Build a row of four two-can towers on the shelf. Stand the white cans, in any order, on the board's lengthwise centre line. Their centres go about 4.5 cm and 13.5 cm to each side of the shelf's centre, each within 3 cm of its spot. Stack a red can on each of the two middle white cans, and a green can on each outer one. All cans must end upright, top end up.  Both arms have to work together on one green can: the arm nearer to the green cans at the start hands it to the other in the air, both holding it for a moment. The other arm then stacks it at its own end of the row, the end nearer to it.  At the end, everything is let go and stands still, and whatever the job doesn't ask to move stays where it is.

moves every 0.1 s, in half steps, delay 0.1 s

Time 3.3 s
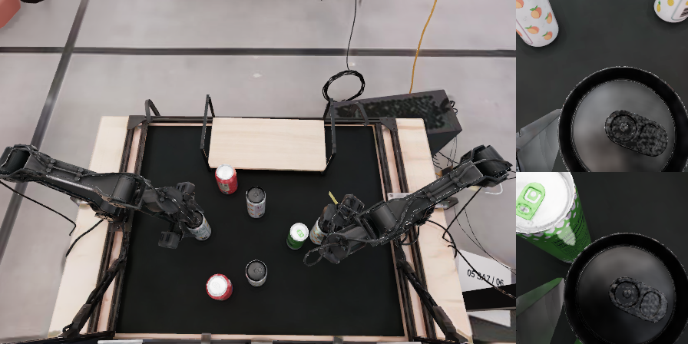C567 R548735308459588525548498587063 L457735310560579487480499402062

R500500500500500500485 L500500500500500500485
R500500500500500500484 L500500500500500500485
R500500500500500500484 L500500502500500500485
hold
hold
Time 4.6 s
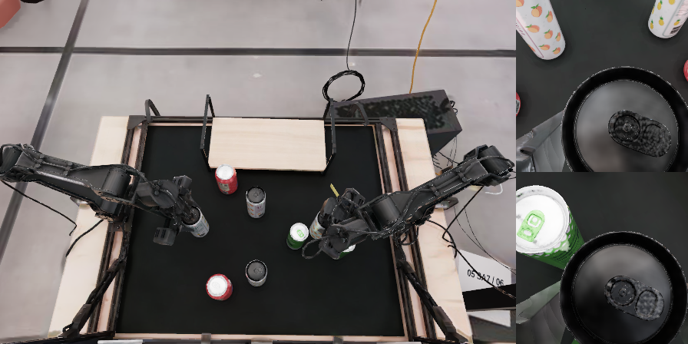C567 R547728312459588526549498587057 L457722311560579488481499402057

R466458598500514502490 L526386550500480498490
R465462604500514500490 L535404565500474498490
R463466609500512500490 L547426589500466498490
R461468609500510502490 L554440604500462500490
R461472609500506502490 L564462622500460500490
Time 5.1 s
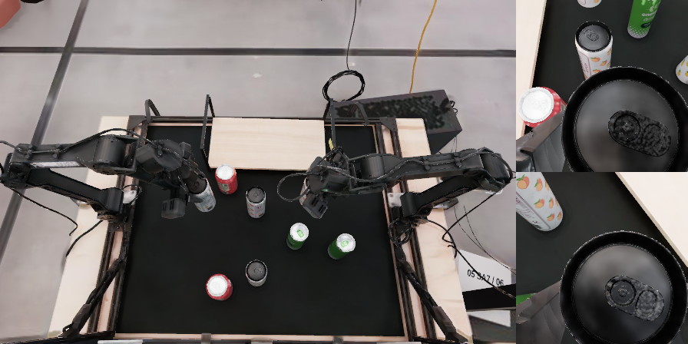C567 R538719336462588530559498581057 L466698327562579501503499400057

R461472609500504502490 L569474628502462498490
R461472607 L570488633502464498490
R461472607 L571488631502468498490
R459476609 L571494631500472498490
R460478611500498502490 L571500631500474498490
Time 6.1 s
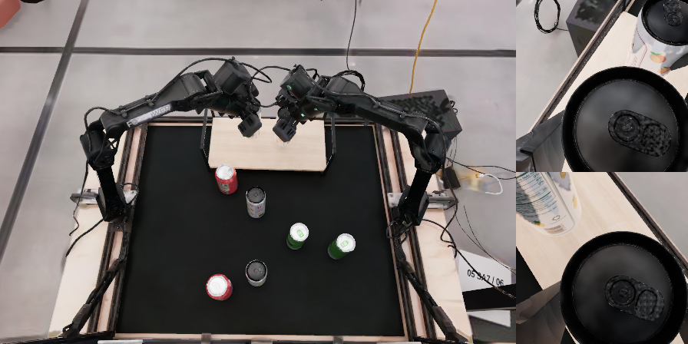C567 R520715386461588528558499581057 L498707387554579530549500413057

R494538511 L510586512
R498534500 L503564504
R498524500 L503542504
R498512500 L502522502
R498504502 L502510502
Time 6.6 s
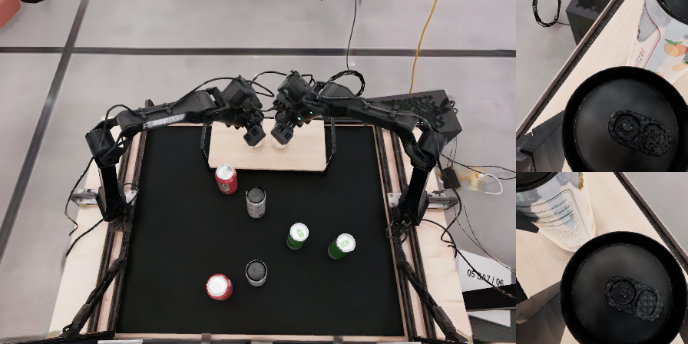C567 R519724388461588528557499582057 L499724389553579530550500413057

hold
hold
hold
hold
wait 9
R500500500500498500523 L500500500500500500523
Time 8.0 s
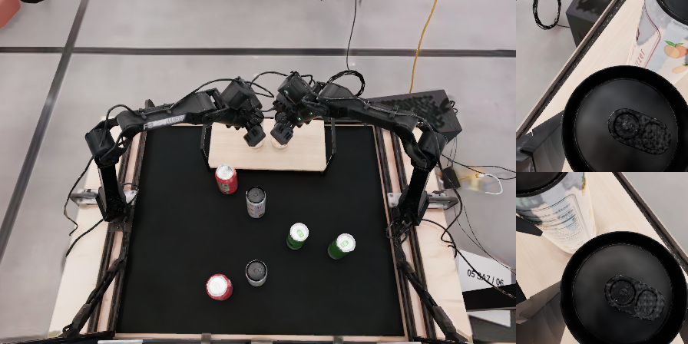C567 R519724388460587528557499582057 L500725389554578531550499413057

R502502500500498498523 L500500500500500500523
R500500500500498500518 L500500500500500500518
hold
hold
hold
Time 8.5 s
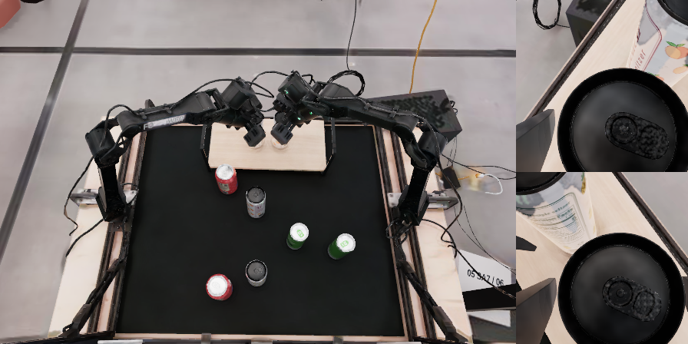C567 R519724388460587528556500583078 L500725389554578531550499413079

hold
R513502492 L498496498
R524502485498500498500 L495492497500498500500
R545496459498498498500 L488476492502494500500
R560490438500496498500 L484464489504492497500
R550490399500486498500 L471452477505488493500
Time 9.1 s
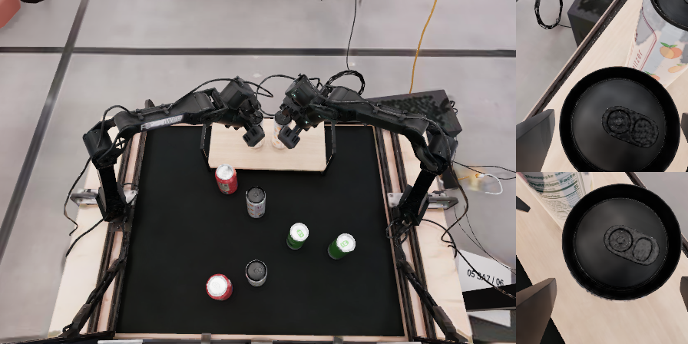C567 R525723383460588526555500583078 L498722388554578532552500414079

R536492375500476500500 L463450466504486491500
R510494358500464500500 L453462446506484491500
R491494353500458500500 L446474431510484488500
R472496351500456500500 L442492421510484488500
R462498352500454500500 L444504417510486486500
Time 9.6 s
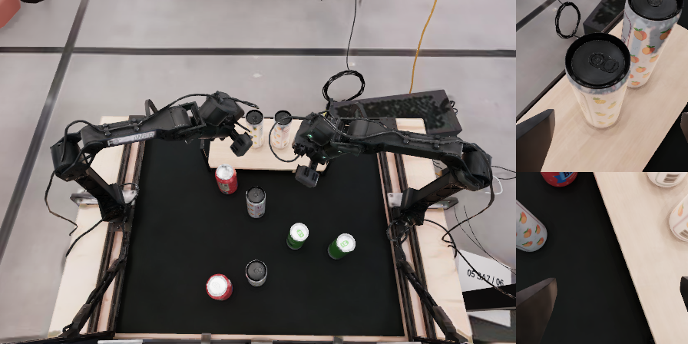C567 R529721350455588515531499595078 L488712376555571544562501421079

R456498354500454500500 L443518415510486488500
R457498356500456500500 L446524417512488488500
R456498354500458500500 L448530420512490488500
R456496354500458500500 L451534422510490488500
R457496357498462500500 L457538435510492490500
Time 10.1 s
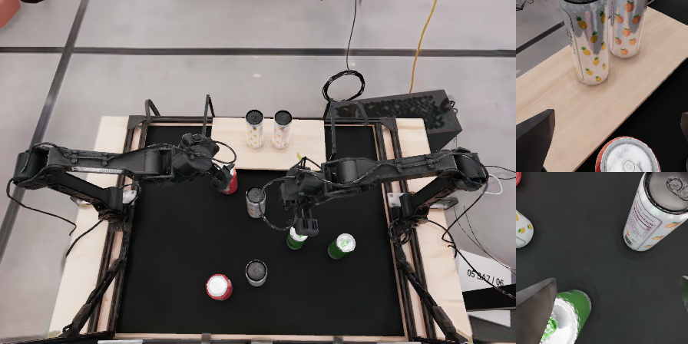C567 R519720313453588497492499600078 L474717355557559556569502428079

R458496361500466500500 L466542447508494490500
R464496383500472502500 L480540469507494493500
R471498402500478502500 L488538482504496497500
R480500439500486500500 L495528495
R486498460500492500500 L500522498
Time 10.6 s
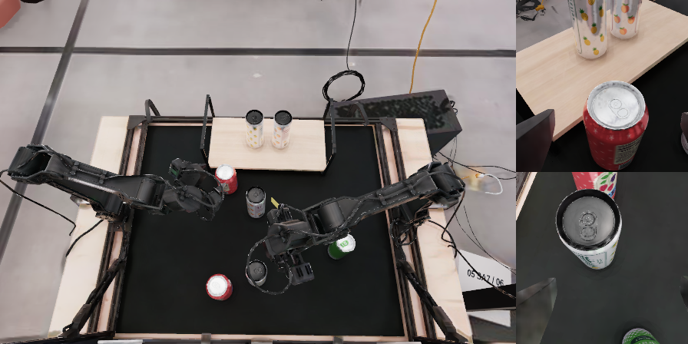C567 R510720284454588485467500594078 L468726345558552562572502431079

R493500483 L500510500
R499500494
hold
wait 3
R496504499 L505506503
R491510498 L509512502
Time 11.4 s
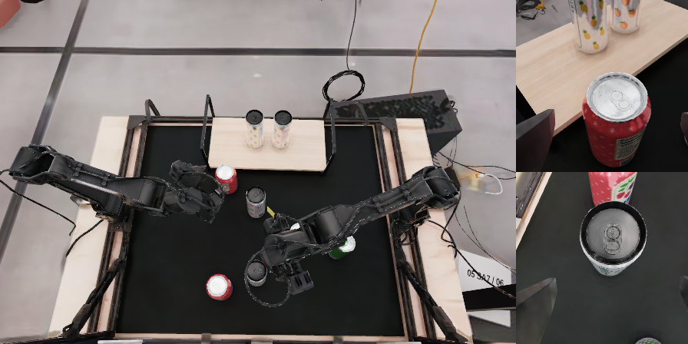C567 R509720280455588484465500594078 L468728345558552562573502431079

R482522493 L516524509
R478532490 L521534514
R469542487 L524546522
R463548485 L528554527
R465544486 L525550526502500498500
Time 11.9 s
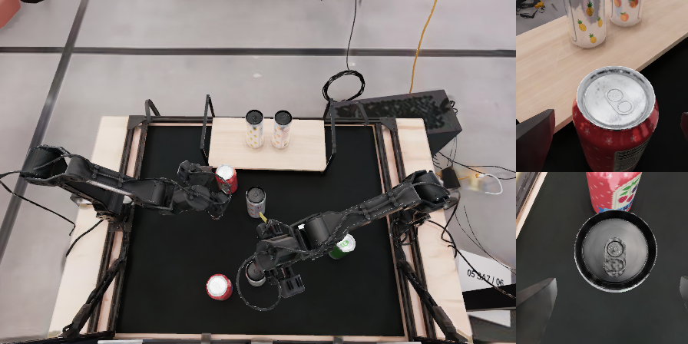C567 R504727278455588484465500594078 L473736348558552563573502431079

R471538487 L522542520
R480524492 L513530514
R487516494 L508520511
R493508497498500500462 L505510503500500500470
R496504501500500500462 L502502502500500500470
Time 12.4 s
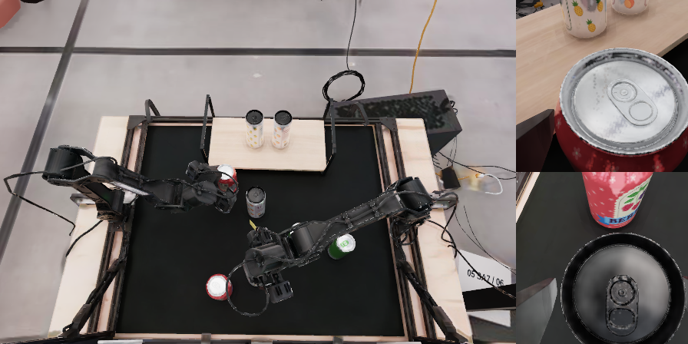C567 R498735276455588484465500594073 L476745353558552563573501432074

R500500500500500500474 L500500500500500500481
R500500500500500500484 L500500500500500502484
R500502500500500500484 L500500500500500500484
R500500500500500500484 L500500500500500500484
hold
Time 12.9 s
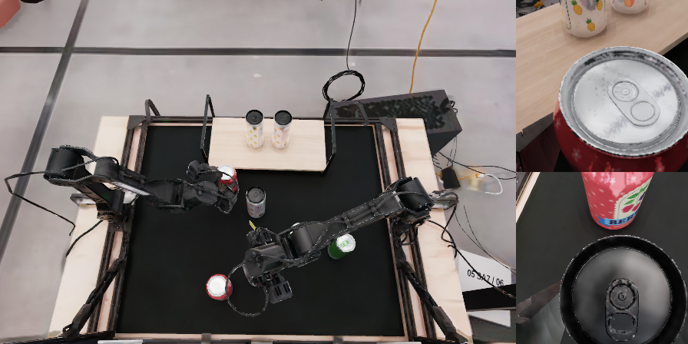C567 R498735276455588483465500594057 L476745353558552563573502432066

hold
hold
hold
R500484500 L500498500
R500466500 L500496500
R502432502498498502490
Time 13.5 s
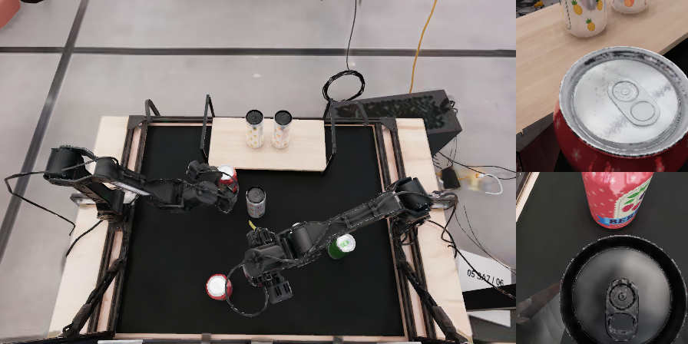C567 R498734276456588484465500594057 L476745353558552563573502432066

R500404502
R507384517
R512376530500498502490
R522388553
R527404566
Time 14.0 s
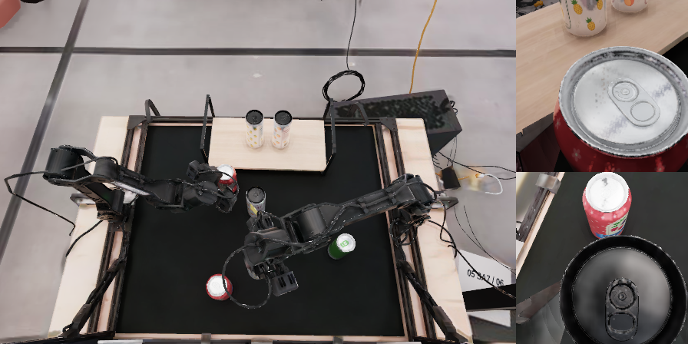C567 R500709280455588483464500593057 L476745353558552563573502432066

R537430591500506500490 L502486500
R545444608500510500490 L502476500
R550466625500514500490 L506446501500504498490
R554482634500516502490 L510424500502508498490
R556494638500518500490 L533398502502514498490
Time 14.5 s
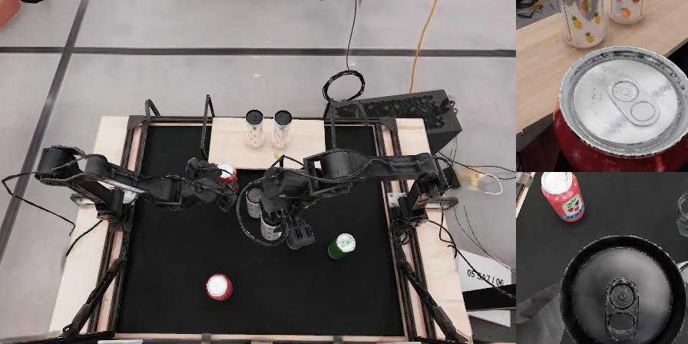C567 R510695306455588486471500596058 L477738353559552562572502430066

R556496636500520500490 L552386505500518500490
R556496636498524502490 L575384508500522500490
R554498636500526502490 L587390510500526498490
R554498636500526500490 L595398517500526498490
R554496638500526500490 L598402524500524500490
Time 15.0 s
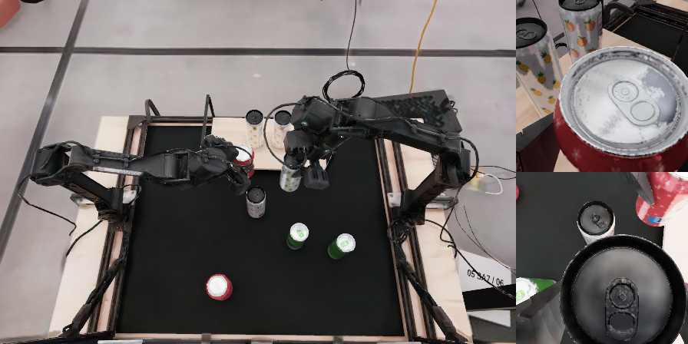C567 R523694341452588495491501600058 L494712354569552550558501419066

R556502636500528502490 L592408546502520500490
R554504636500528502490 L587414561502518498490
R551526629500524500490 L572428588500512498490
R547542619500522502490 L558440605500508500490
R535570591500514502490 L544462602500506500490
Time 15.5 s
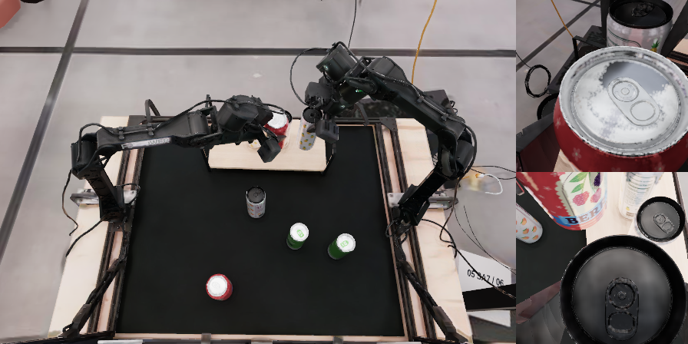C567 R537698375452588506515501599058 L516693370576553539546500411066

R525588569500508502490 L537474591
R511594537 L526500560500504498490
R503588516 L516518540502504498490
R496566503 L509530517
R498546500 L505530505
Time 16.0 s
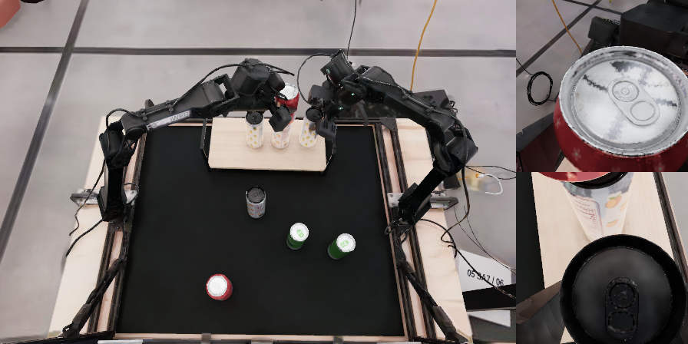C567 R542719387452588508520502598058 L523693388577553536543499410066

R498524500 L502520500
R500514500 L502510498
R500508500 L500508498
R500504498 L500508500
R502504498 L500506500
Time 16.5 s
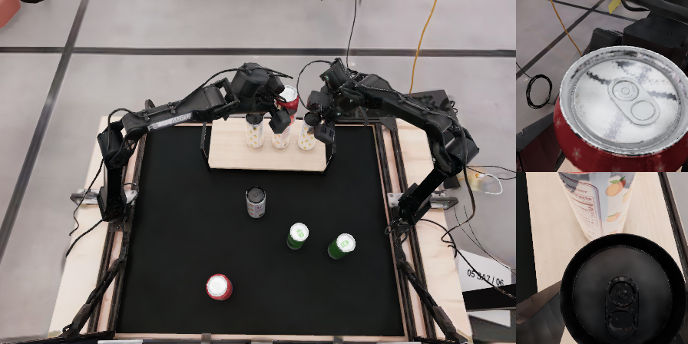C567 R541723387451587509520501598058 L523695388578551537543500410066

R502504500 L500506500
R502504500 L502508500
L500506500
R500504500
L500504500
hold
L500504500
hold
R500504500500498498522 L500500500500502500515
R500504500500498498522 L502500500500502502515
R502502500500500500518 L500500500500500500512
R500496500 L500496500
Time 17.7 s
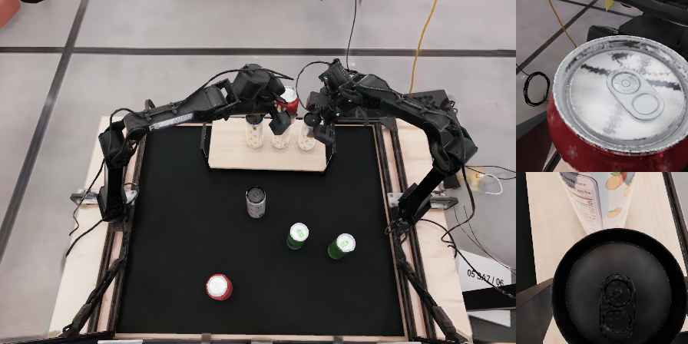C567 R541725387452587508519502598077 L523697388577553535542499409078

L500494500
hold
hold
R504494499500502498500 L489502496498500502500
R508490499 L478504490
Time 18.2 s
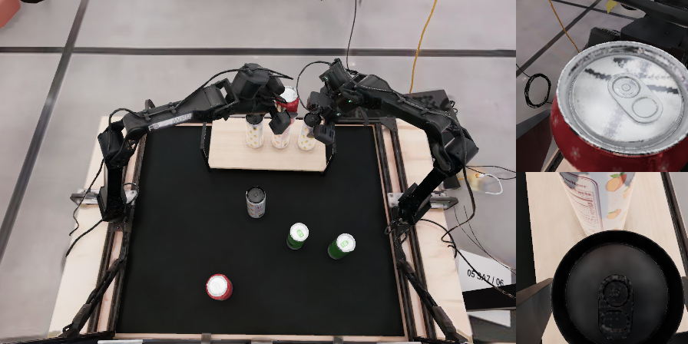C567 R541724387452587508519501598079 L523696388578552536542500409079

R519472494500506500500 L452500472499502504500
R527456493500510502500 L433496460
R536442483501512504500 L418500432499506504500
R540436472501512504500 L414512408497510505500
R533444449503508504500 L420524391497516505500
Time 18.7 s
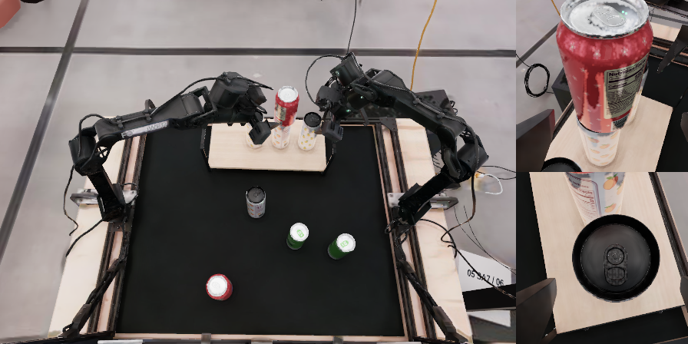C567 R547715384452587512526501597079 L508696377577555533540500408079

R524458434 L427532383497520505500
R510482415501494504500 L439538379499524504500
R504496402501490504500 L446542376499528506500
R492512394501484506500 L452546373499530506500
R486522391501480506500 L454544372499532504500
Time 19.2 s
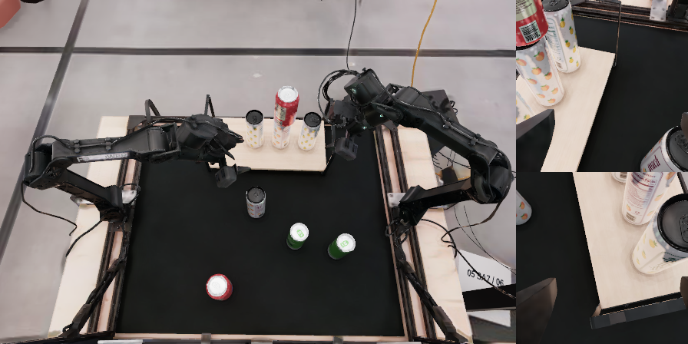C567 R551708364449585512523501597079 L491704347579559516521500402079

R480532392501478506500 L456544372499536504500
R478534392501478506500 L456544372499538504500
R478534392499476506500 L456546372499540506500
R477534390499476506500 L454546372501540506500
R477534390501476506500 L454544372501542504500
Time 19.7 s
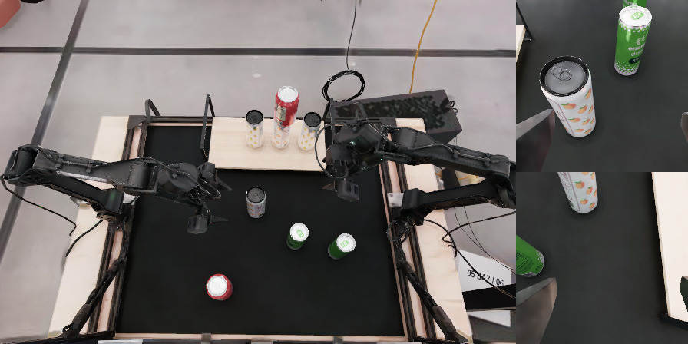C567 R546715337443582501503501600079 L479715314577563490488499401079

R476534393501476506500 L454544372501542504500
R478530402499478506500 L456542376501542504500
R481528412499482506500 L457540380501540504500
R485522432499488504500 L465534401503532504500
R487518443499490504500 L471528420503526504500
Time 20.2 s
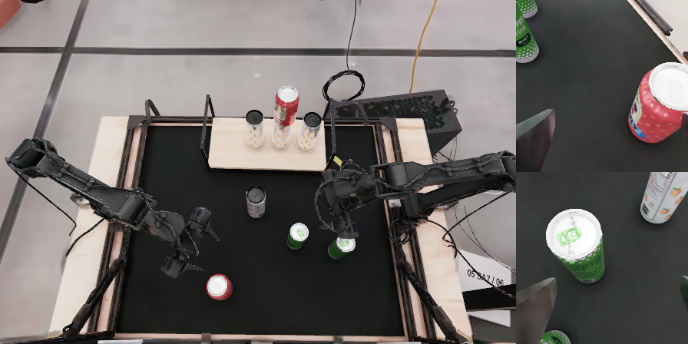C567 R541723312440579491485500599079 L468725284567566465454500411079

R493514465500494502500 L482516448500518502500
R496510476 L487512466500512502500
R498504490 L493506485
R499502496 L497502494
hold
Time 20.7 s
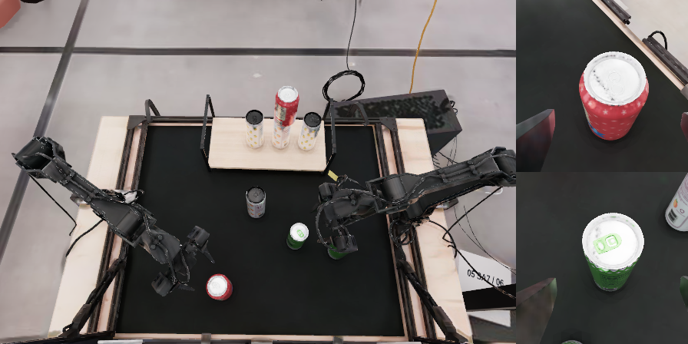C567 R540725305439579488481500598079 L464729274561567458444499417079

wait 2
R496504499 L504504497
R492510500 L507510495
R483520497 L516524489
R477530494 L523532483
R468540492 L532546478
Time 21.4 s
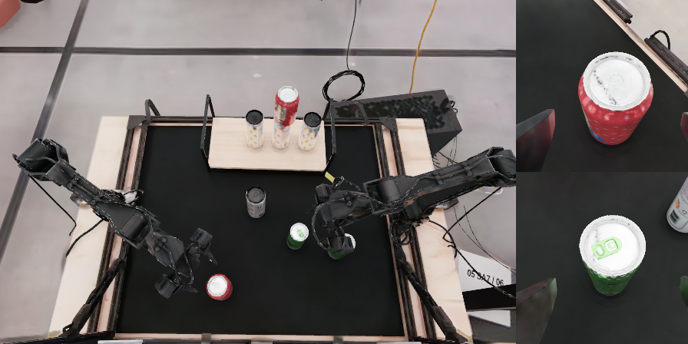C567 R537728305439578489481500598079 L466732272561567458444499417079

R462546493 L536554473
R464542493500498500500 L532550476
R470534493 L527540479
R481524495 L520526486
R487516496 L515516491
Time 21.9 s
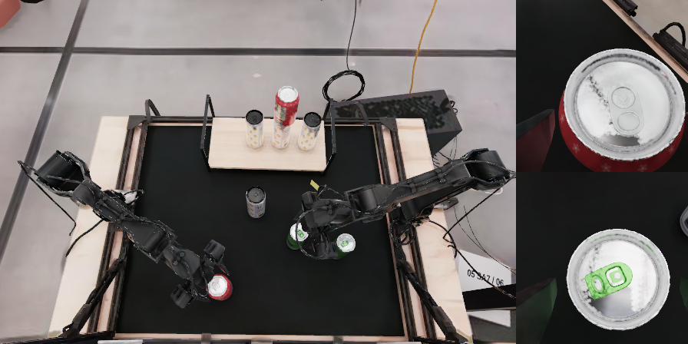C567 R529737303439578488481500598079 L473744267561568458444500417079

R494508499500500500460 L507508495500500498470
R498504500500500500460 L502502498500500498470
R500502500500500500469 L500500500500500500481
R500502500500500500484 L500500500500500500485
R502502500500500500484 L500498500500500500485
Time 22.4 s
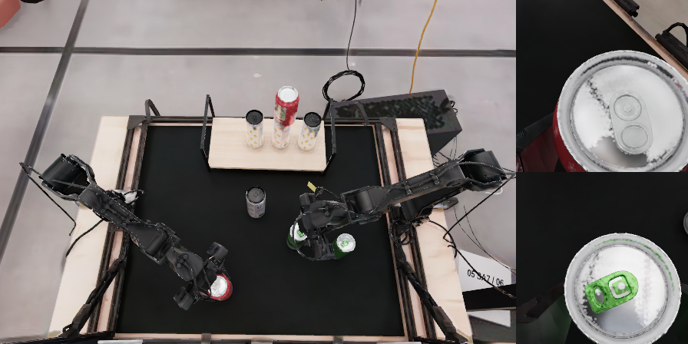C567 R528739303439578488481500598053 L475745266561567458444500417065

R502502500500500500484 L500500500500500500485
hold
hold
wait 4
R500490500 L500486500
R500478500500500502490 L498470502498500498490
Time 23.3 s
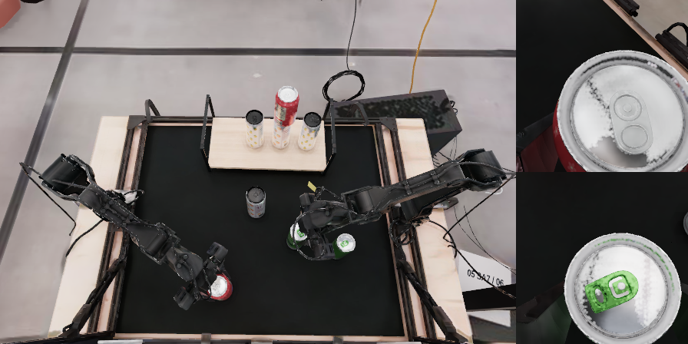C567 R528739303439578488481500598053 L475745266561567458444500417065

R500456502 L498444523498494498490
R498438502 L498426543498490498490
R501418518498506502490 L496418578500482498490
R506406531498510502490 L493416603500476498490
R508404555500516502490 L494416617500470498490
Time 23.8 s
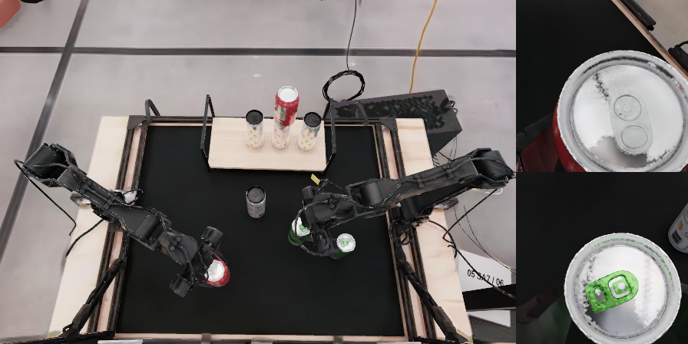C567 R529726305439578490483500599053 L474731278565567464452499412065

R512408573500522500490 L492418620500468500490
R515420591500530500490 L493424623500464500490
R516426597500532502490 L493426627500462498490
R517440603500534502490 L498430629500458498490
R518444607500536502490 L504430629500456498490
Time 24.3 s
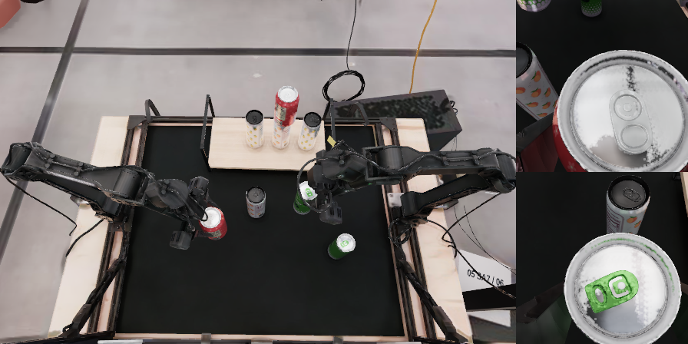C567 R532706325438578503505500600053 L472712309572568486481499402065

R520448608500536502490 L514432630500456498490
R518450608500536500490 L521438632500458498490
R519452610500536500490 L529444633500460498490
R519450610500536502490 L537446633502460498490
R519452610500536502490 L549452629502466498490
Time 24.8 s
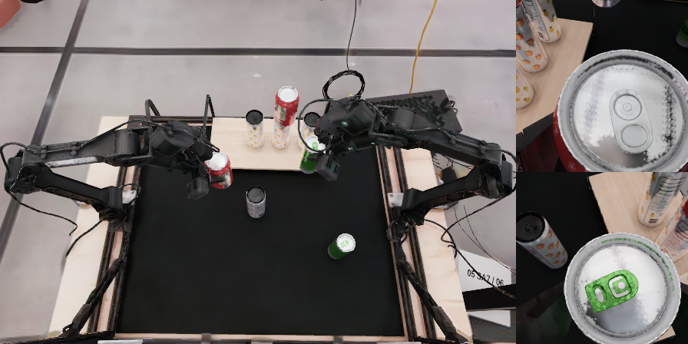C567 R536694353442578523537500593053 L478698342573567513519499402065

R521452610500534502490 L555458628502468498490
R520458604500530502490 L559464629500472498490
R516462599500528502490 L562466627500476498490
R513474581502522500490 L559474617502480498490
R513486567502518500490 L554480606502482498490
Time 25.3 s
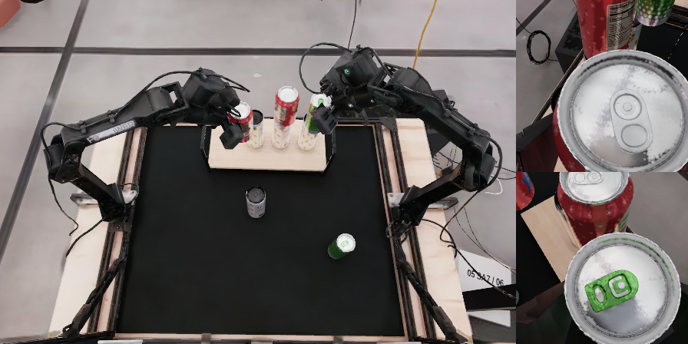C567 R540684379450578538560500580053 L492690374567567531543499410065

R508504541500510502490 L541498576502488498490
R504518524500506502490 L528510554502492498490
R500524510 L515524526
R498520502 L506526509
R500512500 L500520502
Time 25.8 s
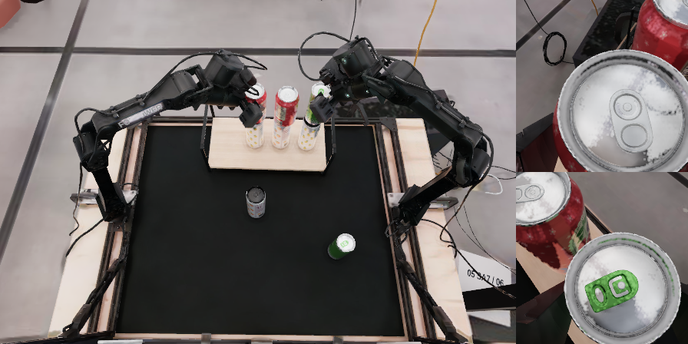C567 R542688387453578541566500575053 L500694389564567537550500413065

R500506500 L500510500
hold
hold
hold
hold
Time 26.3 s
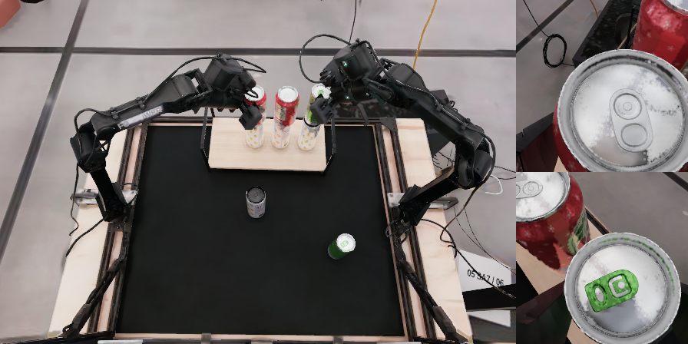C567 R542689387452577542566500575053 L500695389565566537550500413065

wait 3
R500502500500500500527 L500500500500500500515
R500502500500500500527 L500502502500500500515
R500500500500500500521 L500500500500500500512
hold
hold
